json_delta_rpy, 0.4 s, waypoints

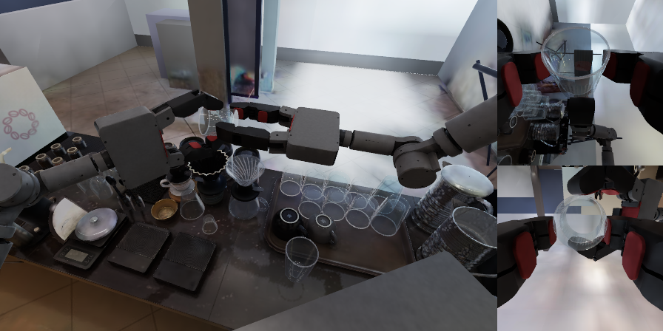R 682 -139 358, 56 83 0, -83 56 0, 88. L 708 -117 351, 35 -94 -1, -1 -1 100, 58. Base. Head -18 42. Camera 133 -18 702, 70 -23 -67, -31 -95 0

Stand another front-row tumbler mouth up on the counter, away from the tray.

{"right": {"position": {"x": -2.2, "y": -9.7, "z": 2.4}, "rotation": {"roll": -0.2, "pitch": 0.2, "yaw": -0.2}, "grip": 1.00}, "left": {"position": {"x": 0.2, "y": 0.3, "z": 0.4}, "rotation": {"roll": -0.8, "pitch": -0.2, "yaw": -0.2}, "grip": 0.44}, "base": {"forward": 0.0, "left": 0.0, "turn_left": 0.2}, "head": {"pan": 0.1, "tilt": -0.1}}
